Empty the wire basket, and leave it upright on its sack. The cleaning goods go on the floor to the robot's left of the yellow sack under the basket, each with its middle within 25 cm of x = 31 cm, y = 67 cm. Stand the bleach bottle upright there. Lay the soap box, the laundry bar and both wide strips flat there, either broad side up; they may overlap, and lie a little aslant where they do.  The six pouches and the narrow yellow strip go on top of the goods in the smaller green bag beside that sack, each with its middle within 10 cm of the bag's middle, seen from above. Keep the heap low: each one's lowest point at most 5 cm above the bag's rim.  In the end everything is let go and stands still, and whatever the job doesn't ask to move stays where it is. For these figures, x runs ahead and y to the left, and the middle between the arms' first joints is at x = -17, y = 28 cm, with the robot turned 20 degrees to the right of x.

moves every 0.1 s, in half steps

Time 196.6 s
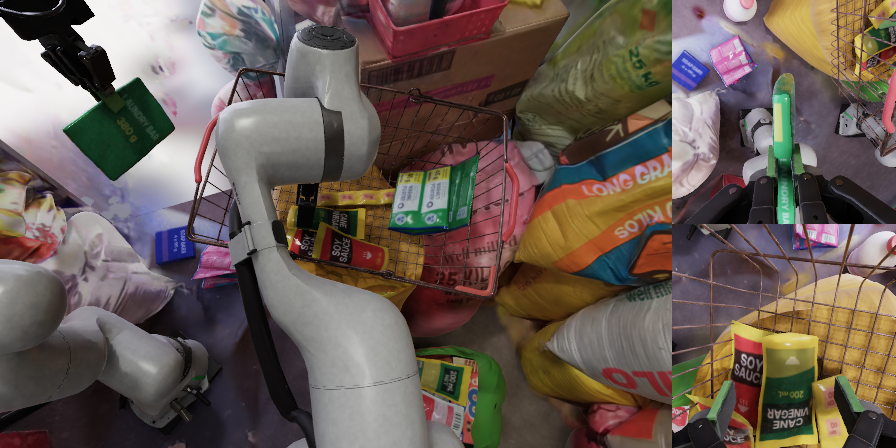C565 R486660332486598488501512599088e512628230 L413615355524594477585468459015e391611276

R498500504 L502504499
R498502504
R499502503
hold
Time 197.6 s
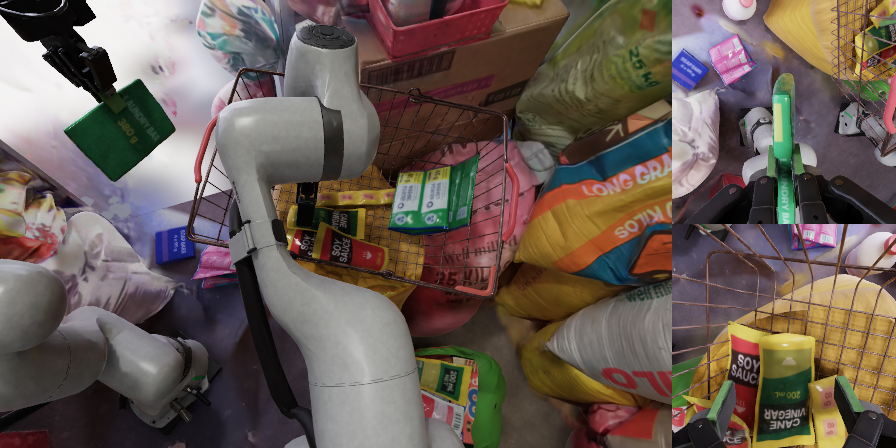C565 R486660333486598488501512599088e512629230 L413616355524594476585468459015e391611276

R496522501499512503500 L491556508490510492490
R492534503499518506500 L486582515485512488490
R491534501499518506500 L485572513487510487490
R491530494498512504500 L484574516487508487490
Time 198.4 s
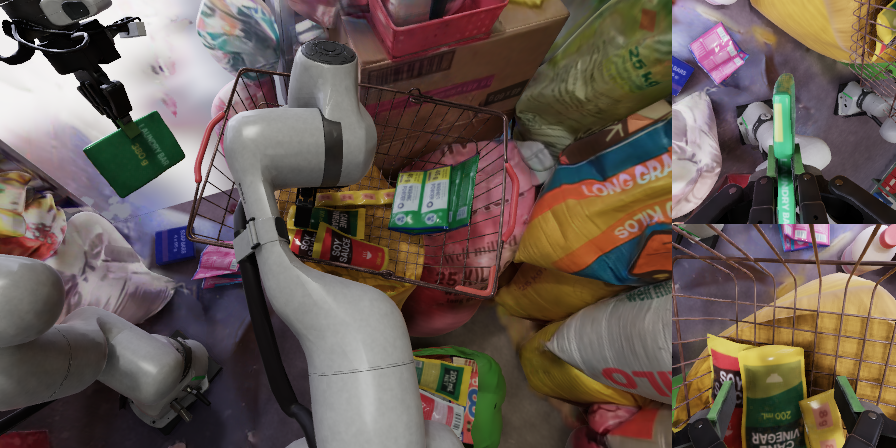C565 R485667336484598489507513599088e512628230 L409638358528588461577456454015e390611277

R493512478 L493570529486506483490
R495512479 L493576532485506481490
R495510479 L495560528486504483490
R496510481 L495564528486502483490
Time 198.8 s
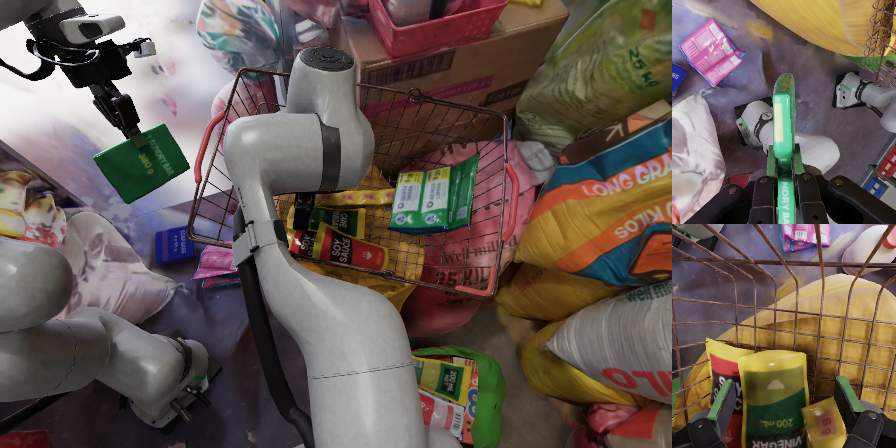C565 R484669335484598489508512599088e512627228 L406649361530584454572449453015e391611281

R496512481 L495566528486502483490
R495514482 L491574530485504481490
R495512482 L495558525488502482490
R496512481 L492562524488500482490
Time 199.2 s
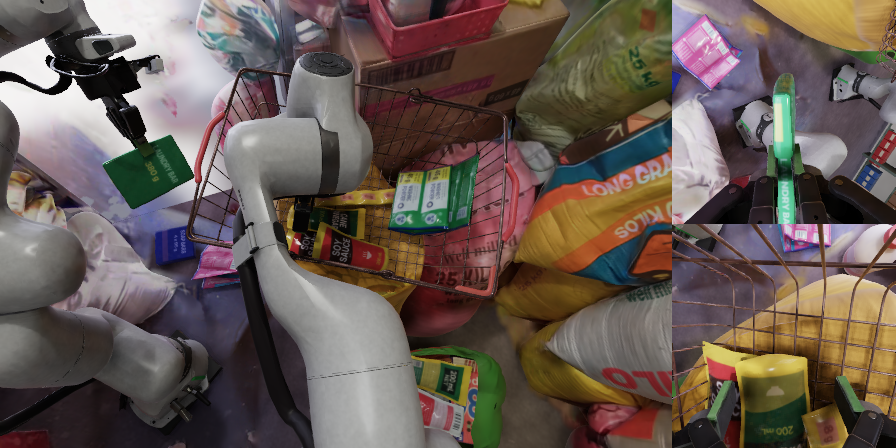C565 R484671335484598489508513599088e512627228 L404661364532579447567442454015e392612287

R496512481 L491566523488500482490
R496512481 L487576521486502480490
R496510481 L490560517488500482490
R496506481 L490564514488500482490
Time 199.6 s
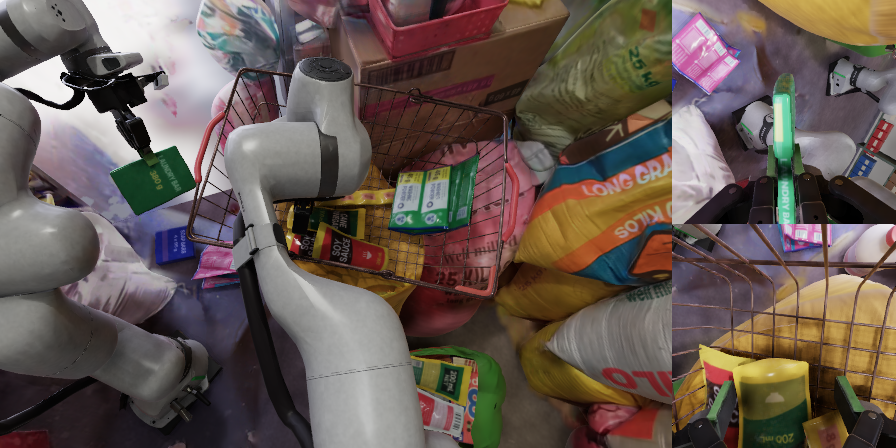C565 R484673335484598489508513599088e512626227 L401672366535573442562435456015e394614293

R496502481 L488566511488500482490
R498500482 L485574510488500479490
R498498482 L488558508490498482490
R499500481501502502460 L488564508490498482490
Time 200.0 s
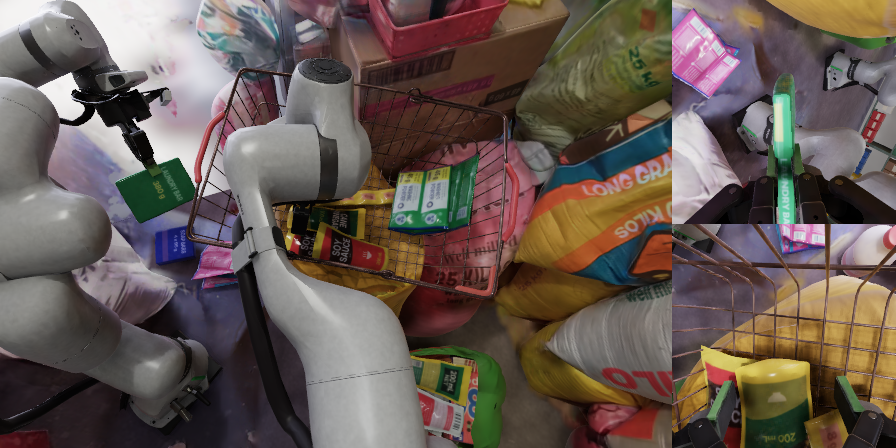C565 R483672334484598490508511599088e512625225 L398683366537568437557430457015e395616299

R500506483498502501460 L489568505490498482490
R501512487496500501460 L486576505489498481490
R498514494496500501460 L491560504490498482490
R497514499497500499460 L490564507490496482490
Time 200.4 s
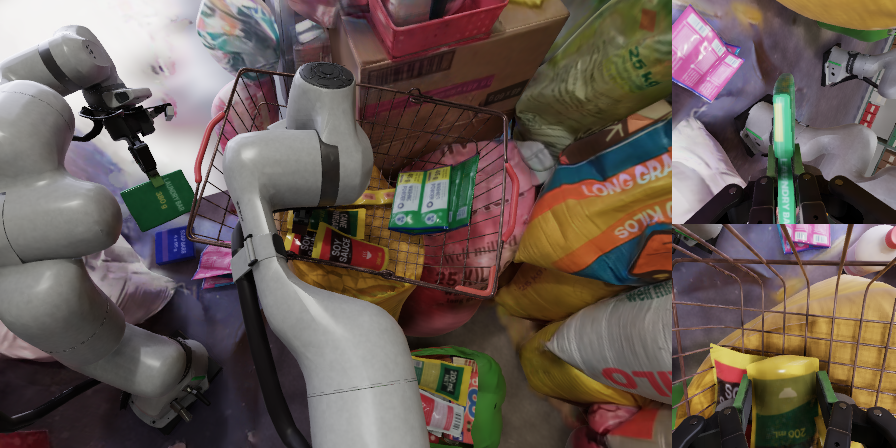C565 R484671333483598491509511599060e513623223 L395695365539563433551424459015e396618305

R497514499496500501460 L491568508493498483490
R497512499496500501460 L490578510492498481490
R497512499 L494562509494496485490
R497512499 L498566516494496485490
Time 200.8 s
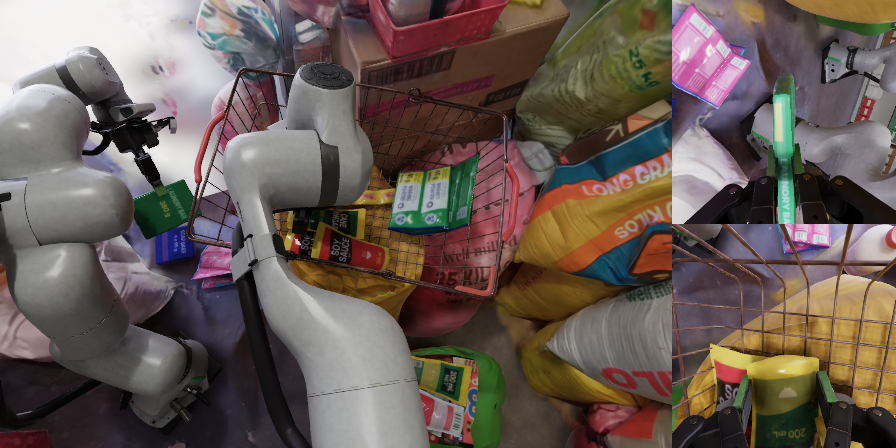C565 R484671333483598491509511599059e513623223 L393706365541559430546420460015e397622311

R498512501 L501570523494496485490
R498510501 L503578529496498483490
R498510501 L504562527495498486490
R498510501 L508564536497496485490
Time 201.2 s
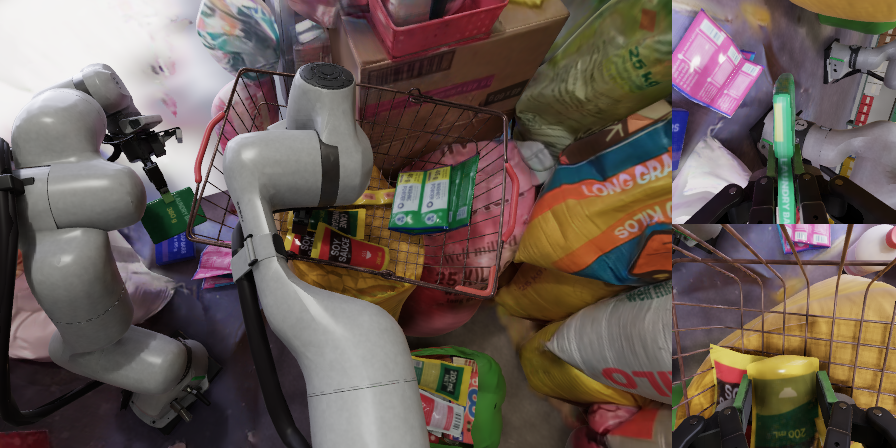C565 R484671333483598491509511599059e513623223 L393718367543555429541418460015e398626319

R498510501 L510564546498496487490
R498510501 L511568558500496486490
R498510501 L508552550499498488490
R500494507 L509556556500498490490
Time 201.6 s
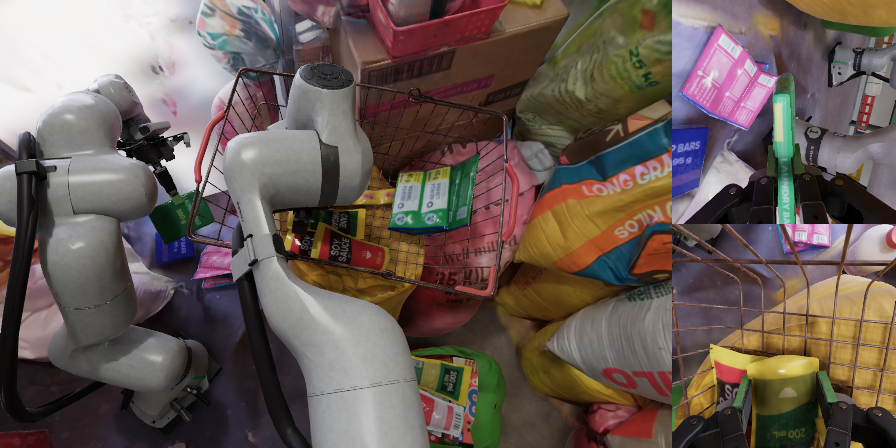C565 R484671333483598491509511599059e513624223 L394728371545554429536416460015e398633326

R503476515 L513558561500498490490
R506460523 L517564568502496489490
R507458524 L513550559500496490490
R513434530504500502490 L513556559500496490490
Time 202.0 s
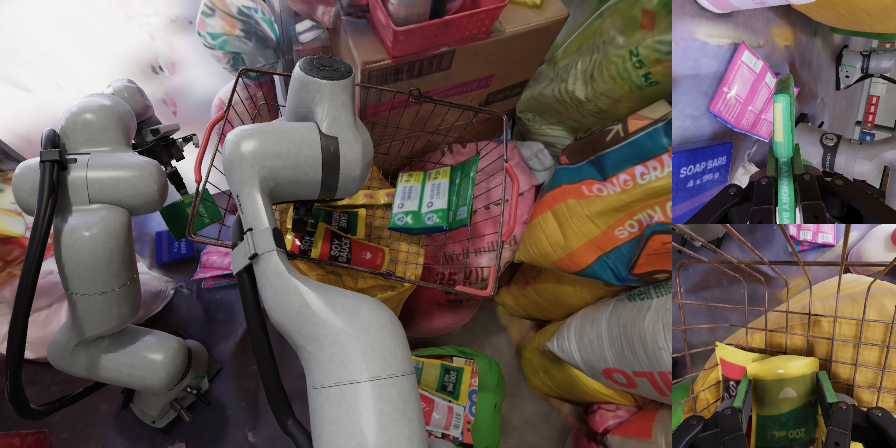C565 R484670333484598488509514599059e513625226 L396738378546554429534416458015e399640333

R520414533509500503490 L514560560502496489490
R526394531512500504490 L516568566503496491490
R522404526511500502490 L514554556503496491490
R526402514515500504490 L511560548502496492490
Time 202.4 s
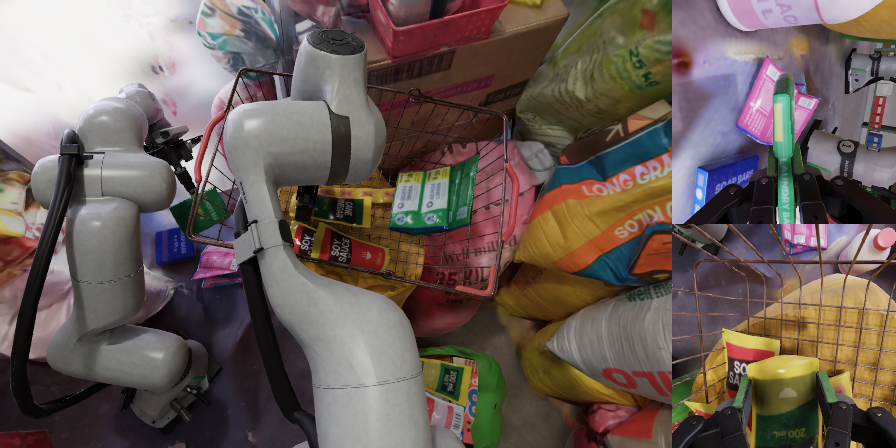C565 R486660334483598491509511599059e513627229 L399748384546554430532416456015e398648338

R531404503516498506490 L510564544502496492490
R535400491519498506490 L510572544502496492490
R534412486516498506490 L508556536499494491490
R537408470519496506490 L506548530497494492490
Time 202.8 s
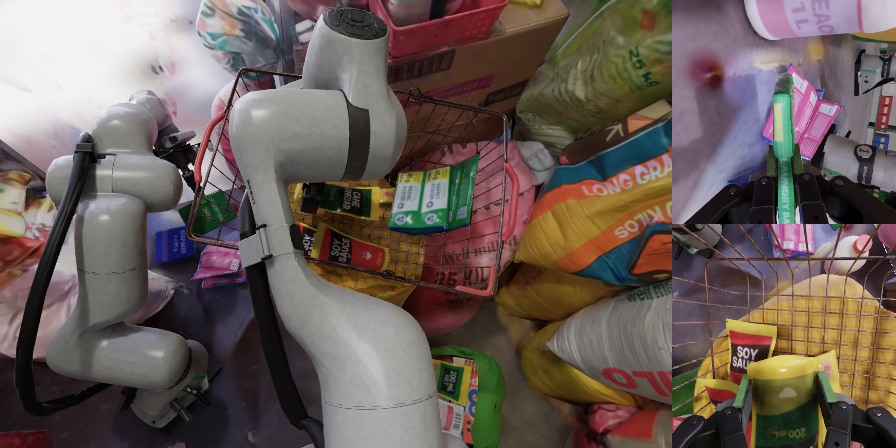C565 R489650334480598498511505599059e515626226 L400758388547555431530416454015e398655343

R540406459522494507490 L504542524498494494490
R544406448524494508490 L503540522498494494490
R537422455522494507490 L504528519498494494490
R540424449522494507490 L504522517498494494490
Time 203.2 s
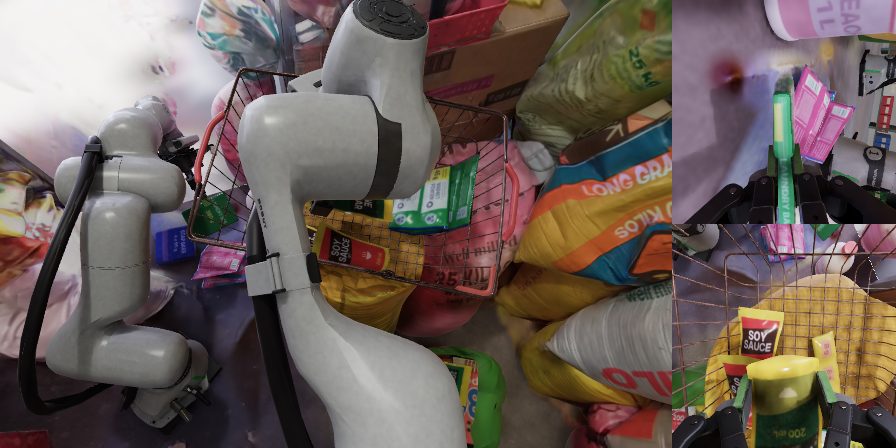C565 R494639329478597505511497599059e517620217 L400764389547554430530416455015e397659345

R541426446524494508490 L503518515498494494490
R544422444527494508490 L503518515500494493490
R538434452523494506490 L505514514500494493490
R539432444523494506490 L505508514498494494490
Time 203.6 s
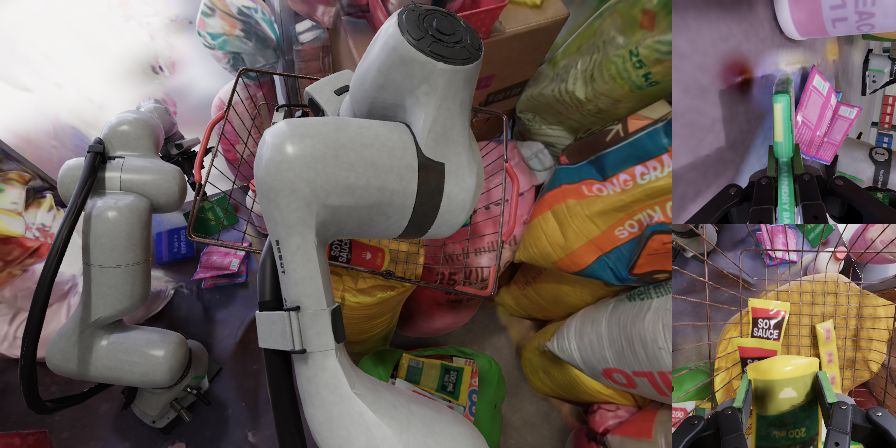C565 R499631322475596514511489599059e519615204 L400767389547554430530416454015e397661346

R541430443523494506490 L505502514498494494490
R544424441526496506490 L505498514498494494490
R538434452523496506490 L505496514498492494490
R541434446525496505490 L503496512498492494528
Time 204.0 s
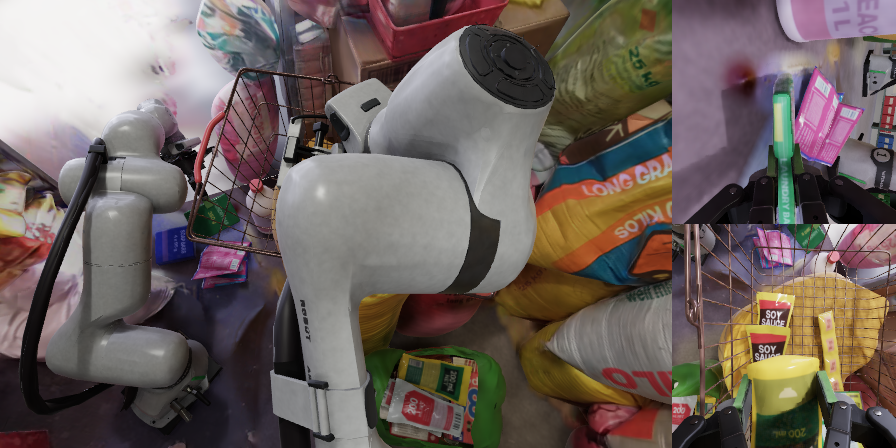C565 R504624314472594521511482598059e521612193 L400768390548555431529416454015e396662346

R542434440525496505490 L503496508497494495528
R547430434528496505490 L502494503496496498528
R539440447524496503490 L501498502497498499517
R543444439521496503490
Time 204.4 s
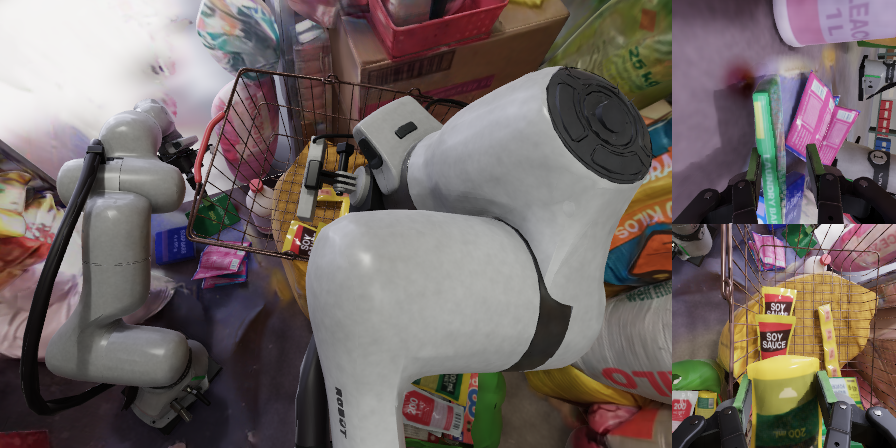C565 R509618305470591528512475596059e523611181 L400767391550553432528415455043e395663346

R544450434520496501490 L503504501
R551452429520498501490 L504504499
R543456442519498499490 L503502498
R548472439513498498490
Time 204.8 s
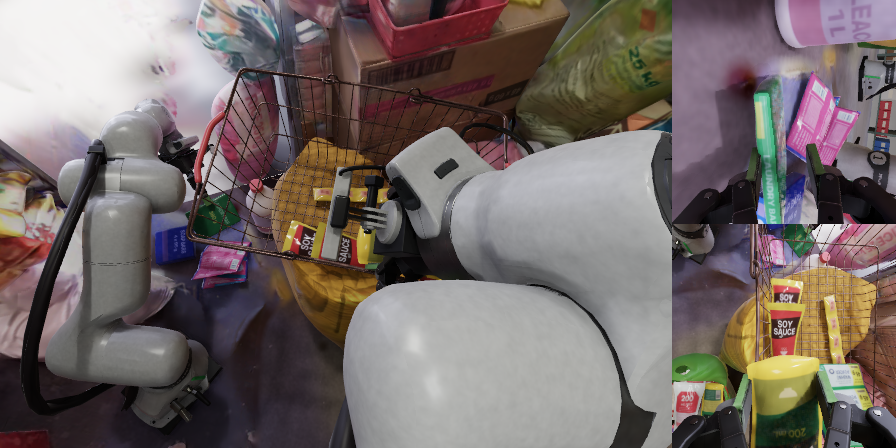C565 R515614296469590532513471595059e524612171 L400767391550553431529415456043e395664347

R551486436509498496490
R559498431507498493490
R553496442507498493490
R558504439503498491490 L496510505509500506500
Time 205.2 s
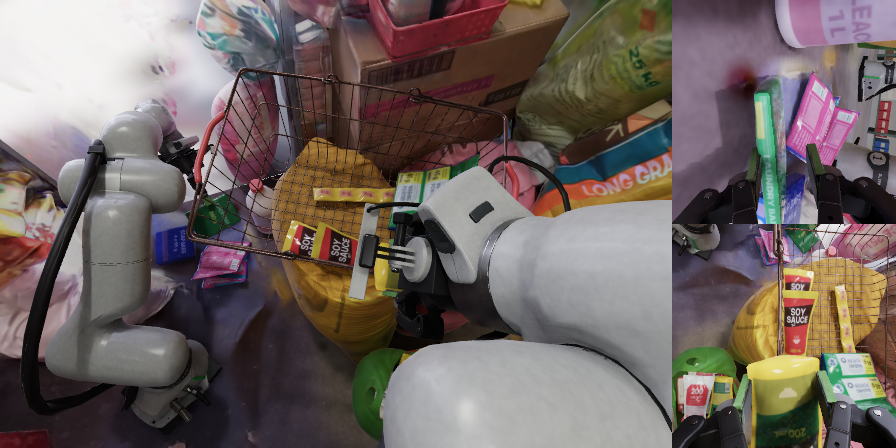C565 R520617288468589532514471595059e524613163 L400767391550553431529415456043e395664347

R563512436502498489490 L491520511515500512500
R571520430499498488490 L487530516523500516500
R561512444502498489490 L487522509520500515500
R564512442503498491490 L485514506521502517500
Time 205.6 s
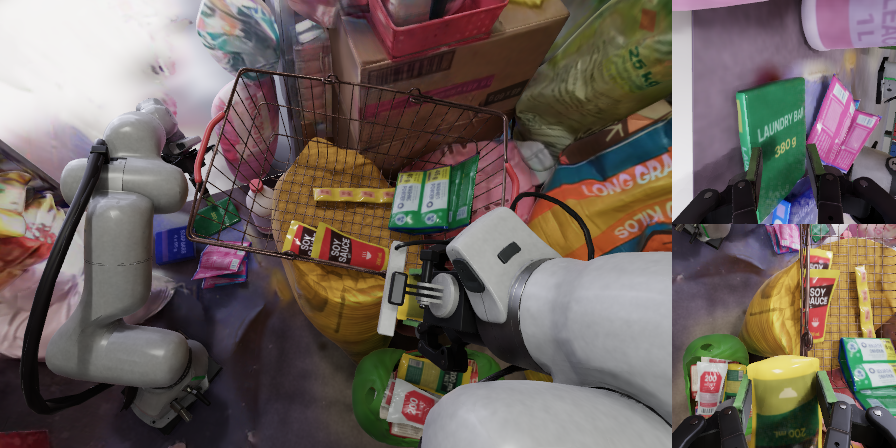C565 R527623280469591529514475596059e524615157 L400772395547560436534420450043e397663346

R566514441503496491490 L480506506525502519500
R574518435502496489490e488516455 L475506510529502521500
R564510444503496491490e487512463 L477500501524502518500
R565514446503496491490 L473492499524502518500
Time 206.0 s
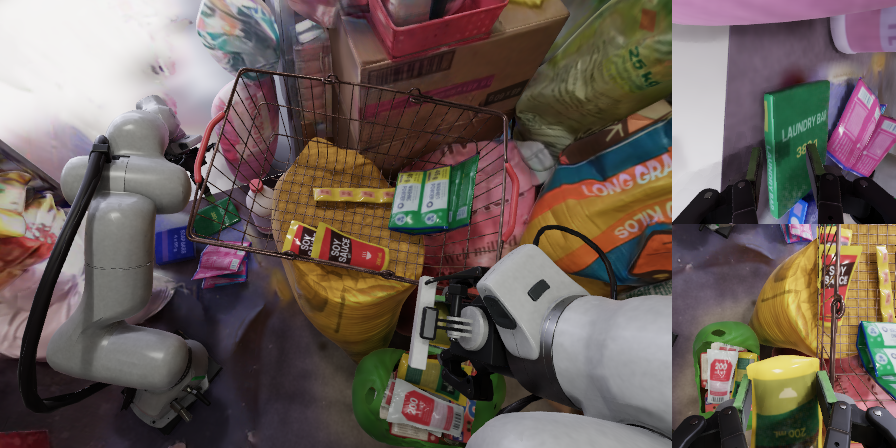C565 R535629273469591526513477596059e524616152 L398775399542570443540429442043e400659344

R565518446503496491490 L470490501527504518500
R570526440503494491490 L465490505529504521500
R560516449503494491490 L469488497524506518500
R556524450503494491490 L471460496518506512500
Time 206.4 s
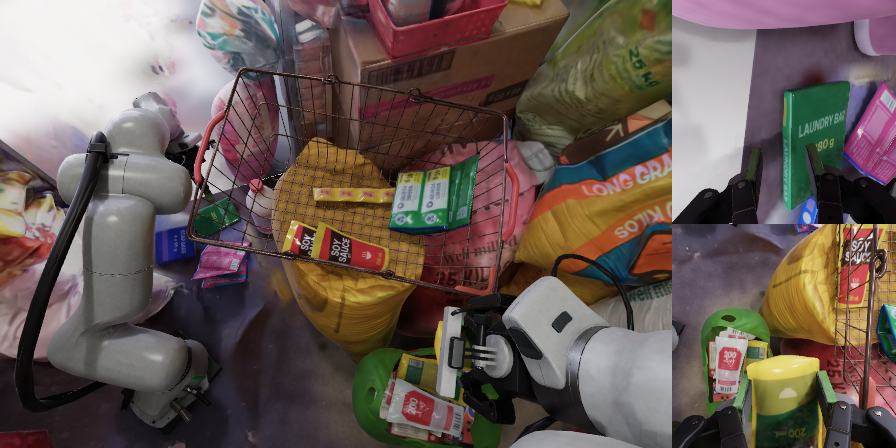C565 R542636267469592524512479597059e523618148 L396775403538579452546439436043e403653342

R552532452503496491490 L467434498511508509500
R554540451502496489490 L461418503510508508500
R548528460503496491490 L463426499507508507500
R541524472505496489490 L472426490505506507500
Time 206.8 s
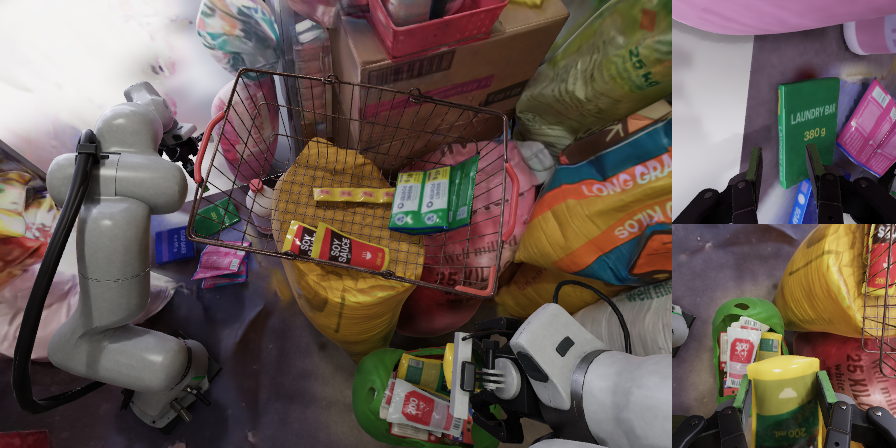C565 R546645261468593519511483598059e523620144 L394766406536582455547443433043e402649339

R534518482508496490490 L479434483502506506500
R530514487507498488490 L481440479499504506500
R529510490507498488490 L481446476499504506500
R529502490508498487490 L481452476500504507500
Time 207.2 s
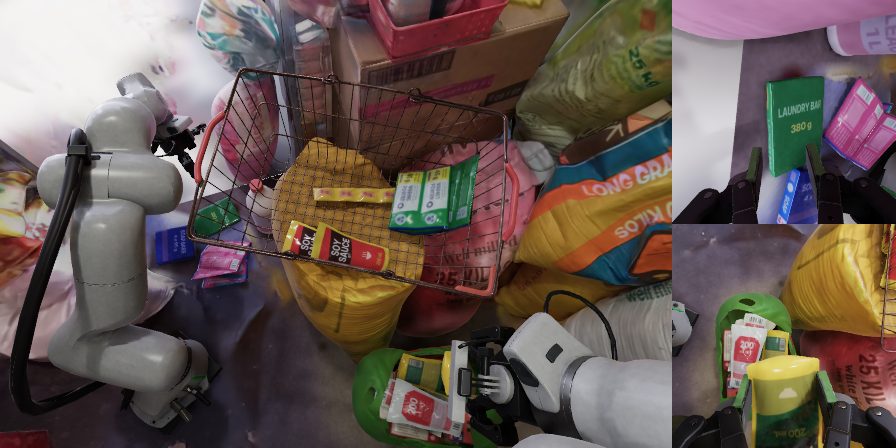C565 R547652260468593517510485598059e523621142 L394759406537582456547443433043e402645337

R529494493509498489490 L481458476500506507500
R529490493509498489490 L483462475500506507500
R529486493509498489490 L483466475499504506500
R530486491509498489490 L483468475500504507500
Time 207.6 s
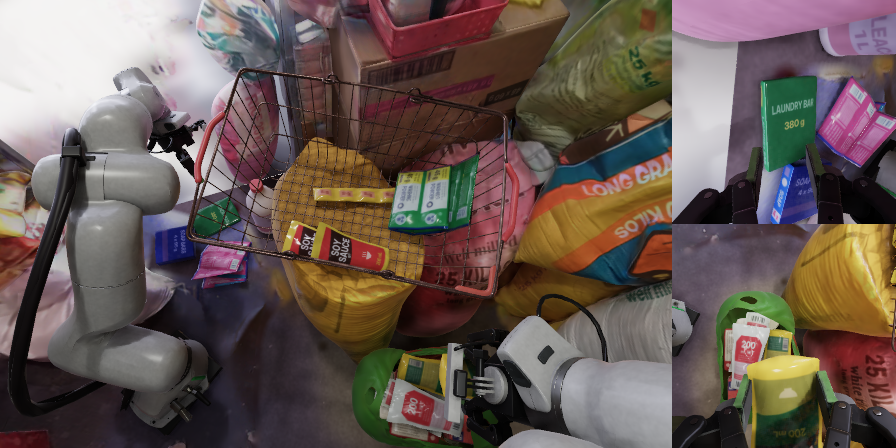C565 R547656259468593516510486599059e523621142 L394755406537582456547443433043e401643336

R530486491509498489490 L483468475500504507500
R532482493509498489490 L483472475500506507500
R530476494509498489490 L483476475500506507500
R529470497511498488490 L483482475500506507500
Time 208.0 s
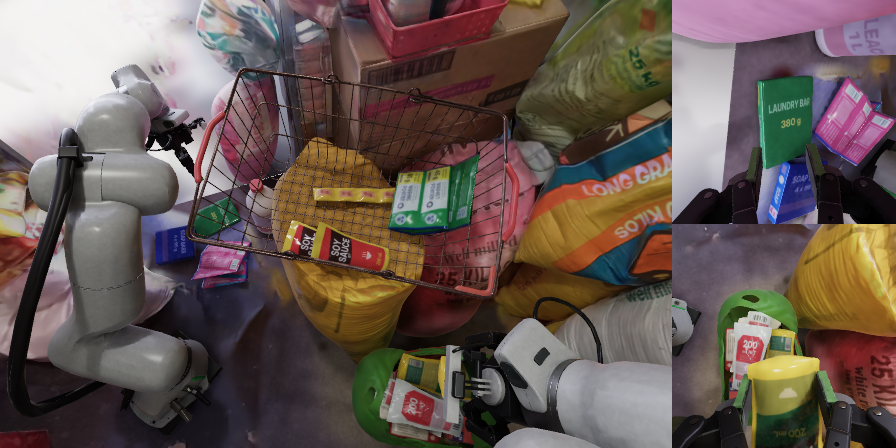C565 R547658258468593515510487599059e522621141 L394753406537582456547443433043e401642335

R529466497511498488490 L482486474500504507500
R529466497511498488490 L482486474499504506500
R529466497512498489490 L482486474499506506500
R524466496509498492490 L485486479501504504500
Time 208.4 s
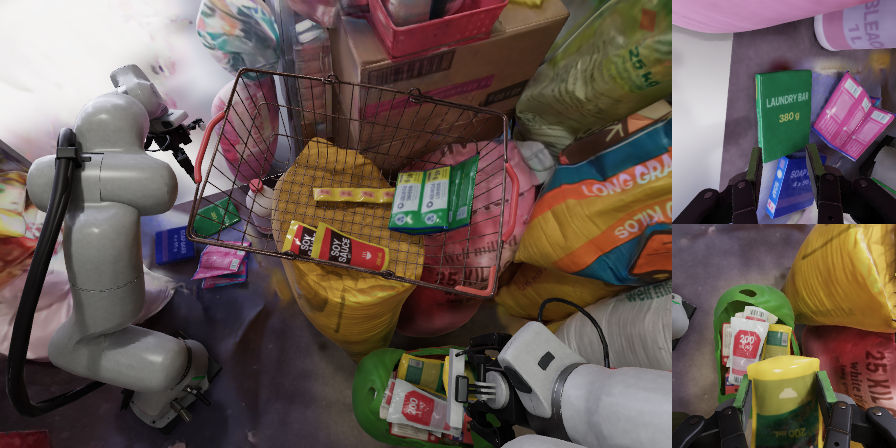C565 R549657258470594518509484598059e522622140 L392752404535582455548443433043e401641334

R517472496505500494490 L493490486
R509482499 L497496492
R502494503
R499502503 L498508504
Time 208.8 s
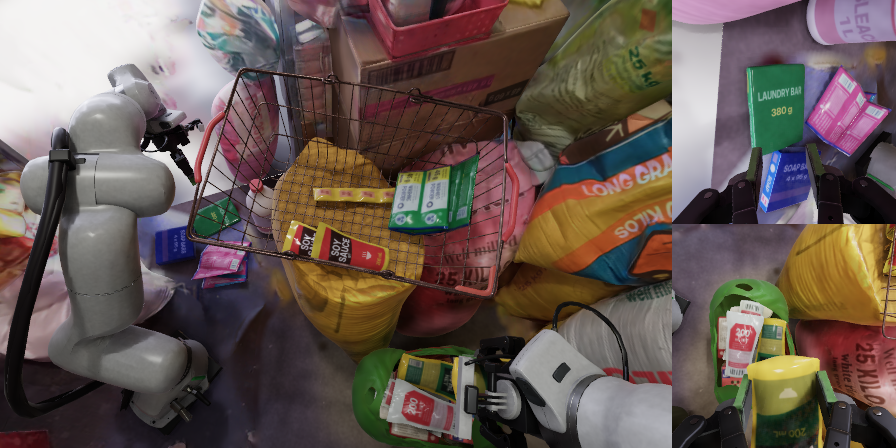C565 R551653258472594521508480598059e522623139 L392750402534582455548443433043e402639332

R498506504 L497510507
R499506503 L497508507
R499506503 L497504507
R501506502 L499504506
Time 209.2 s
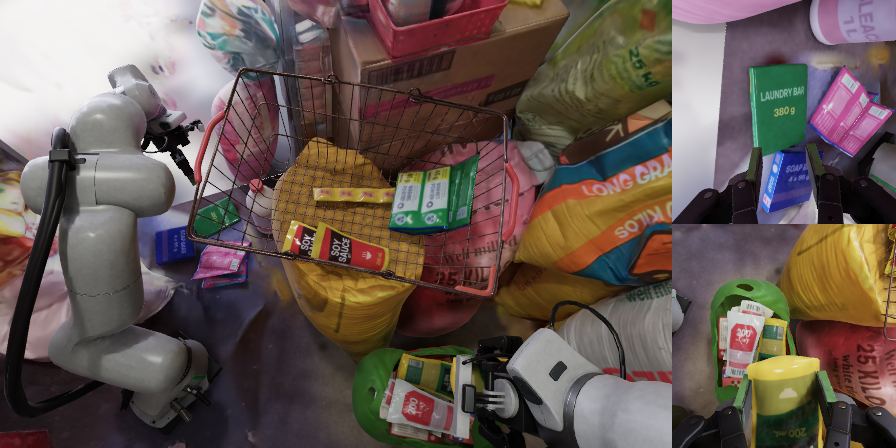C565 R551654258473594521508481598059e522623139 L392751402534583455548444432043e402639332

R502504503 L499504506
L499504506
L501504504
R502496499 L501504504
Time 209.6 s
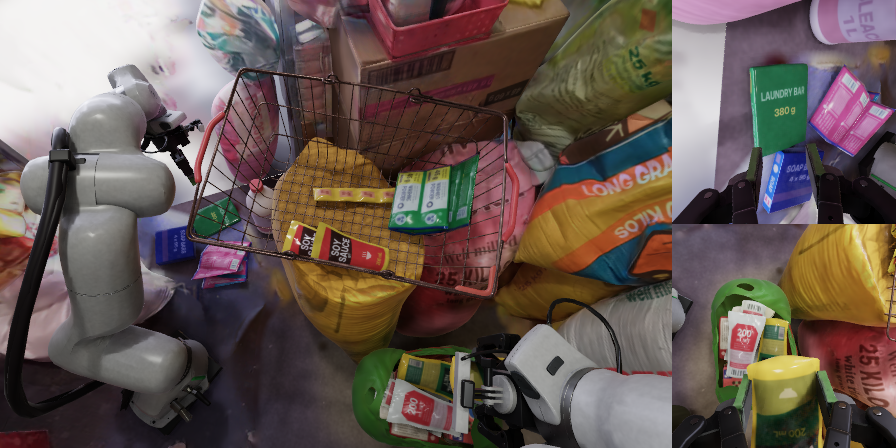C565 R551655258472594519508482598059e522622140 L391751402534583456547444432043e402639332

R502494499 L501504504
R499496498 L501504504
L501504504
L501502504
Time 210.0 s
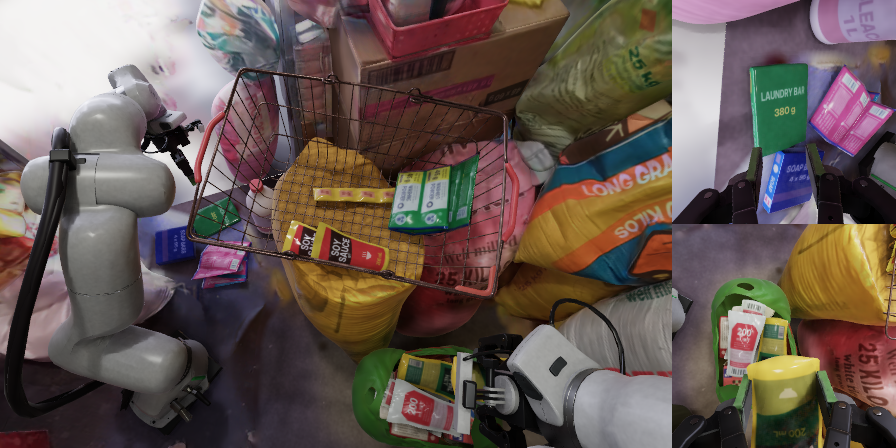C565 R551654258473594520508482598059e522622140 L391751402534583455547444432043e402639332

L499502506
L499500506
L501500504
hold
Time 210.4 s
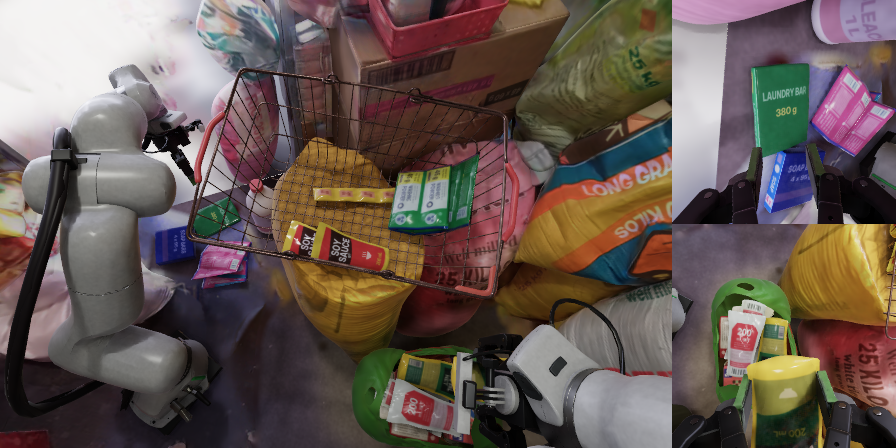C565 R551654258473594520508482598059e522622140 L391751403533583455547444432043e402639332

hold
hold
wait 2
R474490498497498492490 L502468496499496498500
R450482498496494483490 L505438494499494498500
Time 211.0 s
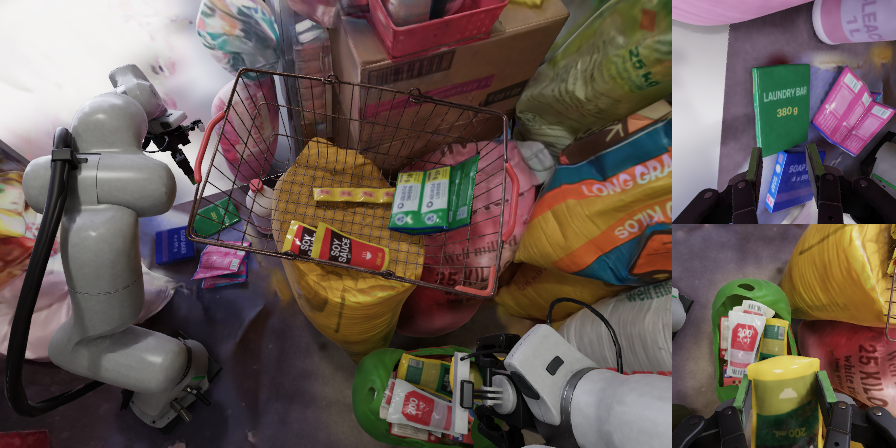C565 R549654258473595519507483598059e521622140 L391751403533583456547444432043e402639332

R428472498494492477490 L509410489499490498500
R439474496494496477490 L509410484499488498500
R439484493496498476490 L509398477497486499484
R441496492496498476490 L509394470497484499484
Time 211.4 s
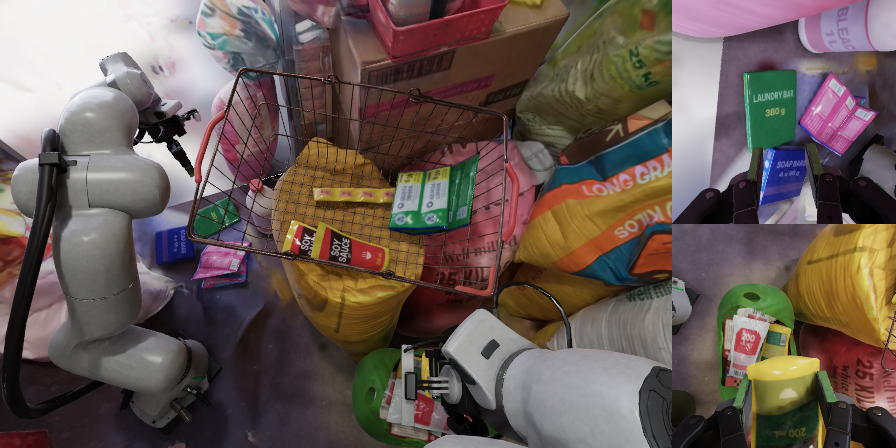C565 R539651259483598514500486599059e518621141 L393740404536583457549444433034e401636329

R437504492496496476490 L511390466497484499486
R448506492496498481490 L509408467498486501500
R468534495498498487490 L510408462498486501500
R486562500501498494490 L514406457497484502500
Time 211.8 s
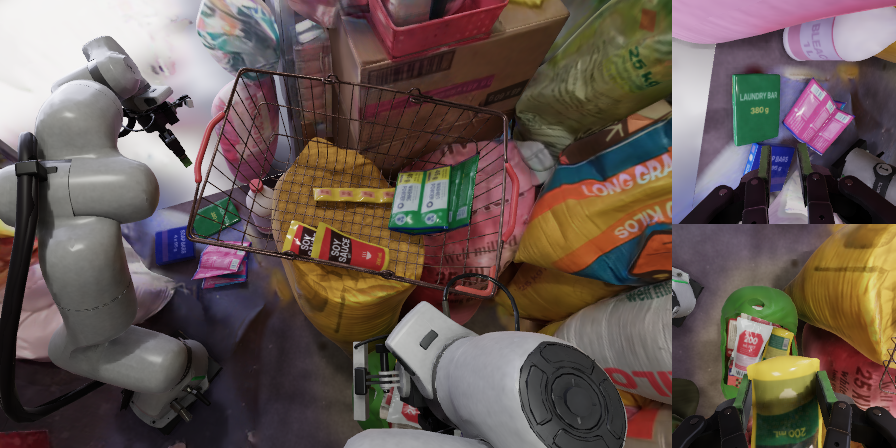C565 R530653260492599510495490599059e516621141 L394727404539583460552444436027e399630324

R499586506 L518400452496484501500
R503578508504498499490 L516416453496486501500
R506580505506496501490 L518414452498486501500
R509580506509496503490 L521412449498486501500
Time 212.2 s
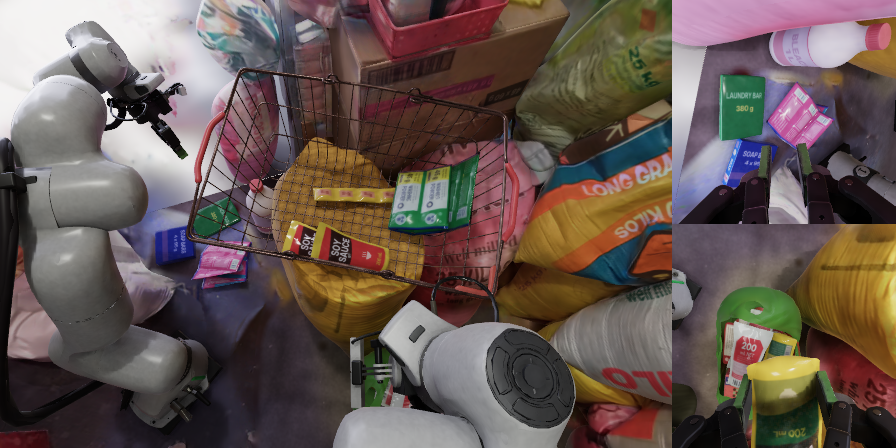C565 R530664262491599508495492600059e516622141 L395715402542583462556444439027e398626318

R512586507511494505490 L524406447498486501500
R509572503511494505490 L522420451498488501500
R508574502509494506490 L524418450498488501500
R508576502509494506490 L524416447498486501500
